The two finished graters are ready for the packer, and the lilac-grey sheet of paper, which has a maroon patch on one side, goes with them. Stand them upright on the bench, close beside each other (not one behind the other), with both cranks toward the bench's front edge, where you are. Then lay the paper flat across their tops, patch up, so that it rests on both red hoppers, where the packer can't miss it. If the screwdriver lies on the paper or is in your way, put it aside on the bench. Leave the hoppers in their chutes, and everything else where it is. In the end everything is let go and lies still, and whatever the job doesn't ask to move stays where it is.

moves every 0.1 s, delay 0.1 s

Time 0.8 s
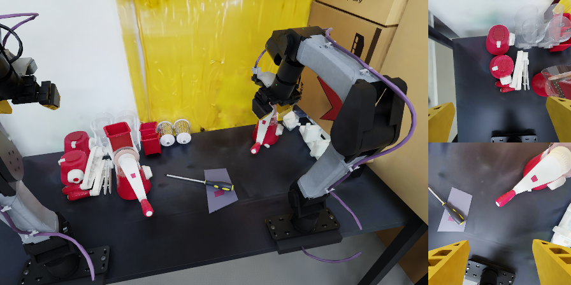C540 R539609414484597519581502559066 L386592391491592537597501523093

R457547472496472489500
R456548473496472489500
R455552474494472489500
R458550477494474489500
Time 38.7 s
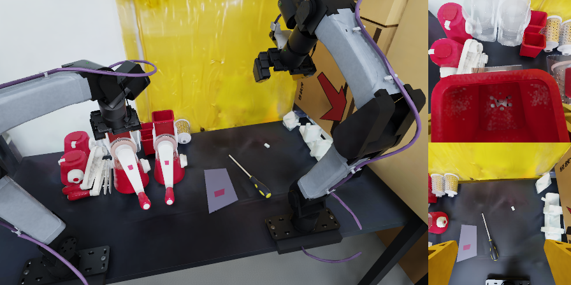C540 R544579419484585551597503526092 L434615396476587543588501547064

L501501523501519499490
L505503527502522497490
L509506526502523496490
L513510519502520496490
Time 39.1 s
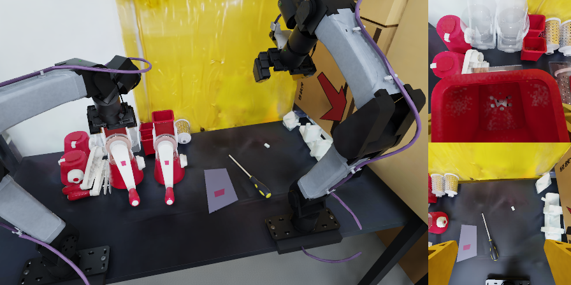C540 R544579419484585551597503526092 L430614401478587545592504538064

L514512513501517496490
L514513509501513496490
L512513507502510495490
L511513507502507495490
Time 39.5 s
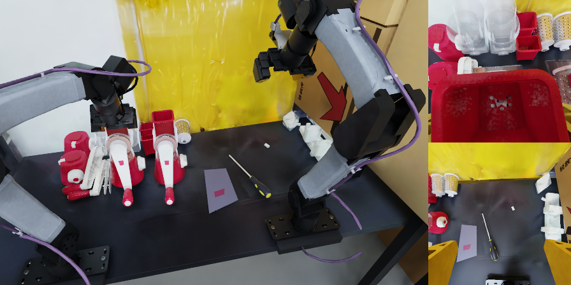C540 R544579419484585551597503526092 L431617404483587546596505527064

L510514506502506495490
L510512506503505495490
L510514506503505494490
L510513505503504494490
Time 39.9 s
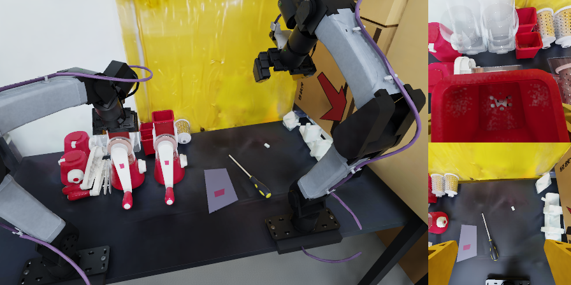C540 R544579419484585551597503526092 L431620404483587546597505525064

L510512505503504494490
L510507505503504494490
L510505505504504494490
L510504505504504494490
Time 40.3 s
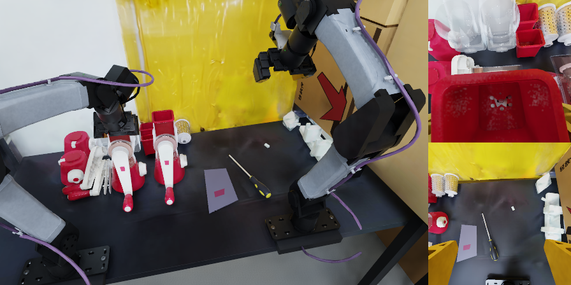C540 R544579419484585551597503526092 L431623404483587546597506525064

L510504505503504494490
L509504505503504494490
L509504505503504494490
L509504505503504494490
L510504505503503495490
L510504505502502495490
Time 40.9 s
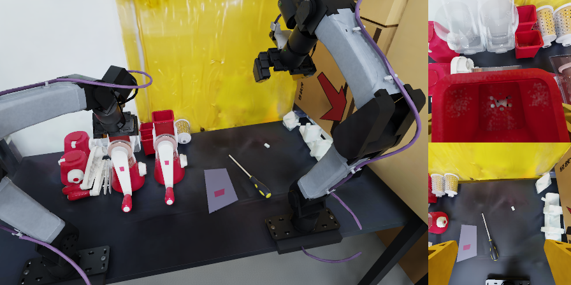C540 R544579419484585551597503526092 L431623405485586548597504524064

L508504503500502496490
L506504501499501497490
L506504500498501497490
L506504499498501498490
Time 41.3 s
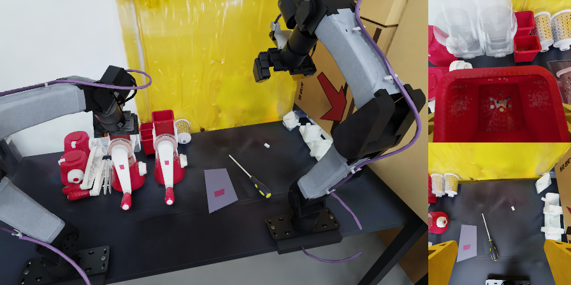C540 R544579419484585551597503526092 L431622406485585550597503524064

L506504499498501498490
L506504499498501498490
L506504499498501498490
L506504499498501498530
L505503499498501498530
L505504499498501498526
L495501496499499503500
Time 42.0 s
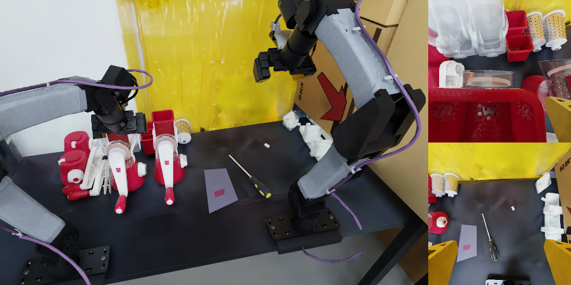C540 R544579419484585551597503526092 L434623407491586551598497522092

L492501494498498505500
L491502493498498505500
L491502493498498505500
L491502493497499504500
L492502494498499504500
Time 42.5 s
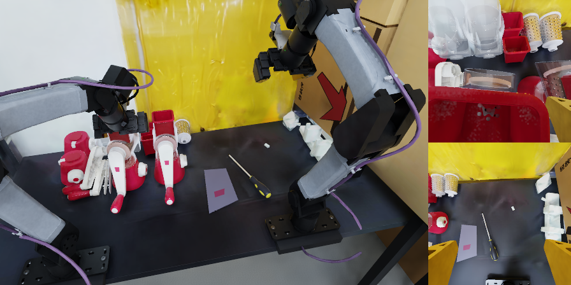C540 R544580419484585551597503526092 L434623407492586551598496521092

L493497492498499503500
L495492492499499503500
L498480486
L502467481
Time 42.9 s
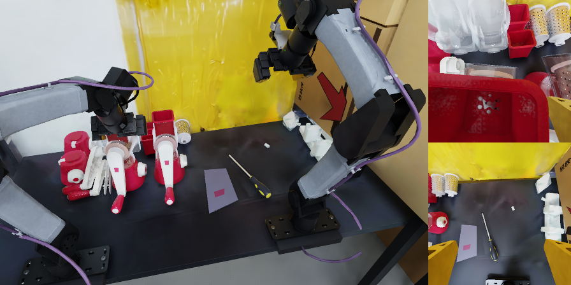C540 R544580419484585551597503526092 L433624405489588547598500522092

L506449479504499499500
L509437479505498498500
L516436491506498497500
L521442501505497497500
